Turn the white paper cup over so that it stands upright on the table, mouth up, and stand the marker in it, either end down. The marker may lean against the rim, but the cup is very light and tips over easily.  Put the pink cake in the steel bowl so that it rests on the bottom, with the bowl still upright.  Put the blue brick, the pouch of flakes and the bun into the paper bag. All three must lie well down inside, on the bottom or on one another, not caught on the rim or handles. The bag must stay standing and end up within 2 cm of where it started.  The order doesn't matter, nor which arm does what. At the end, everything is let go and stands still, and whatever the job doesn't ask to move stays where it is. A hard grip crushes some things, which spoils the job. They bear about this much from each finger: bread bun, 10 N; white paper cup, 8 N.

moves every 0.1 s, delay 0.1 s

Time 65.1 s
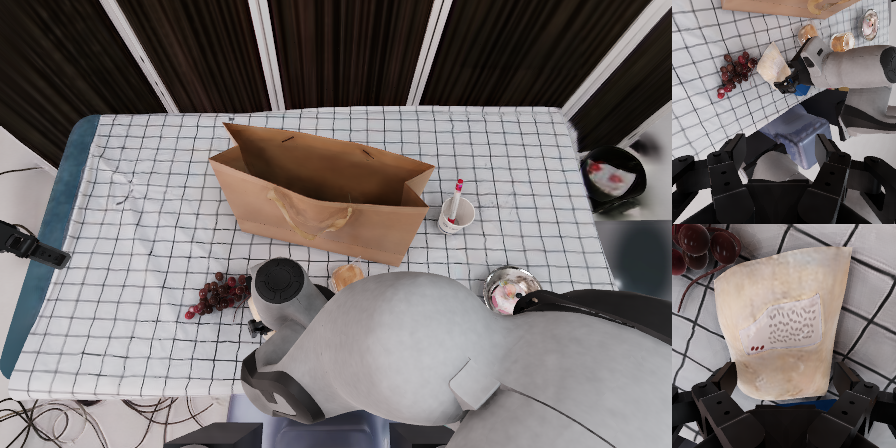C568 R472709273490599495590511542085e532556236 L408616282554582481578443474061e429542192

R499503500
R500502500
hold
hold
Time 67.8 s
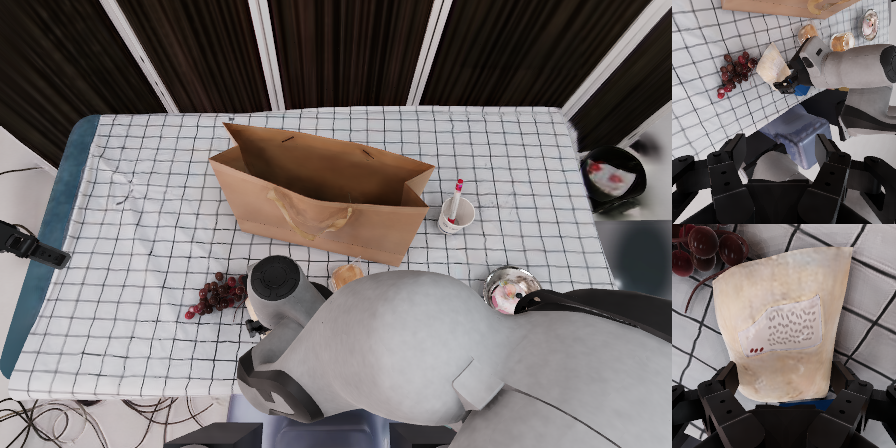C568 R470706274490599494590512543079e533556235 L408616282554582481578443474061e429542192

R504474499
R504480497
R505484496
R505486496
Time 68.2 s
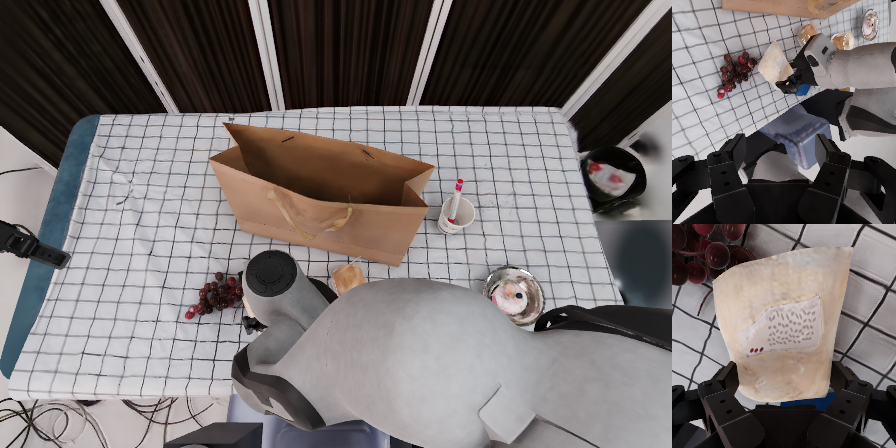C568 R470703274490599495590511543079e534554233 L408616282554582481578443474061e429542192

R505487496
R505486496
R506487497
R505489499
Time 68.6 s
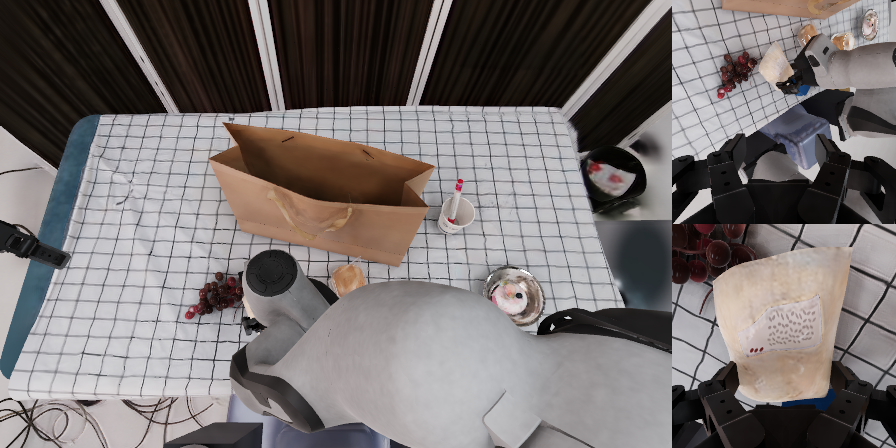C568 R470702273490599494590512542079e535553232 L408616282554582481578443474061e429542192

R504492500
R502496500
hold
R499503500
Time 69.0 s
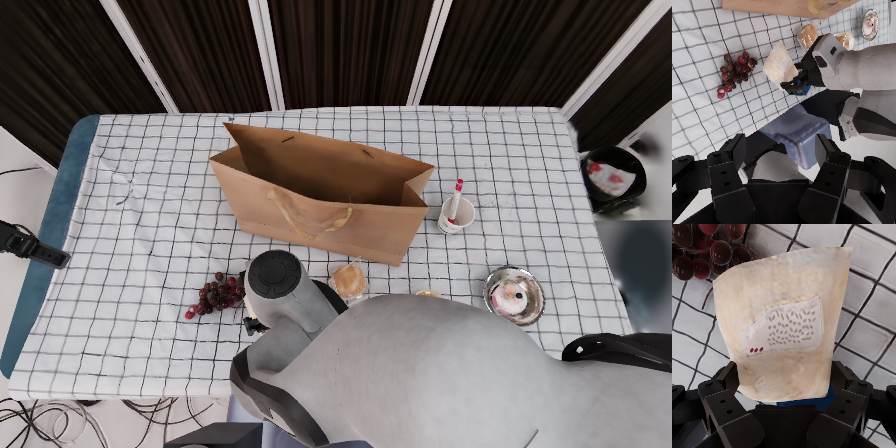C568 R472699273490599495590511542079e536551229 L408616282554582481578443474061e429542192

R498504500
R498503501
R498503501
R497503501
R497503501
R497503501
R497503501
R497503501
R497503502
R497502502
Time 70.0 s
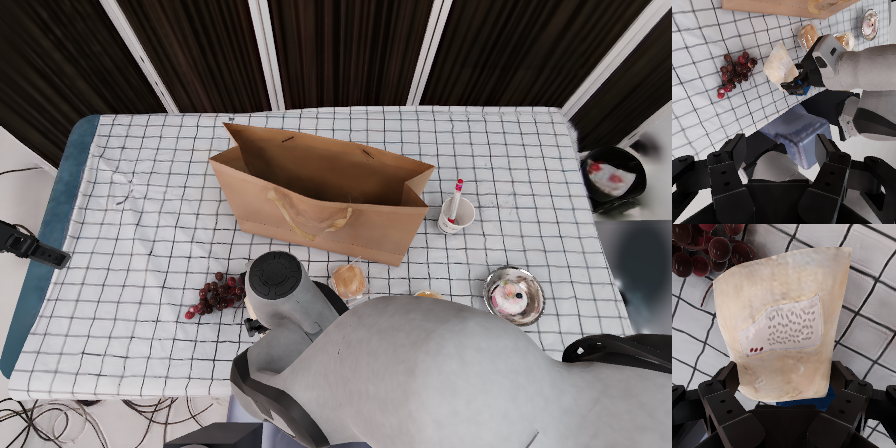C568 R472699273490599495590511542079e536551229 L408616282554582481578443474061e429542192

R497501502
R498500502
hold
hold
